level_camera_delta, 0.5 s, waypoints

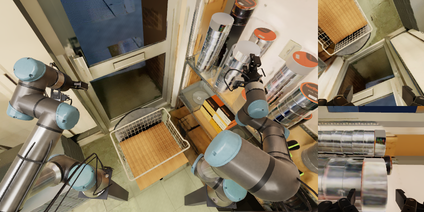R 476 588 657, 15 0 99, 0 -100 0, 74. L -387 652 512, 1 88 47, -100 0 3, 88. Camera 966, 2 84 54, 100 -2 0

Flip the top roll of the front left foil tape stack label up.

R502499533500500500461
